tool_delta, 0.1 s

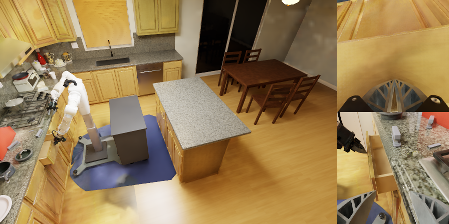R -1509 1384 1624, 4 50 -86, -100 0 -4, 47. L -1351 1548 1266, -60 78 -19, 19 -9 -98, 0. Camera 1444, 0 64 77, 100 0 0

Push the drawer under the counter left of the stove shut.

R500500500500500500501 L469503521500494501501
